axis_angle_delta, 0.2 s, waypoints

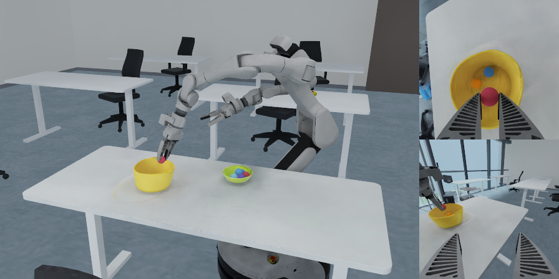R 339 -261 217, 93 -1 -37, -2 -100 -1, 119. L 661 20 146, 38 -9 -92, -79 -54 -28, 36. Camera 1019 1689 859, -32 -88 -34, -94 34 0

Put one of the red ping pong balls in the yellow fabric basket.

left position: 1.5 -0.4 -2.6; rotation: -0.83 -0.56 -0.05 2.4; gripper: 3.4
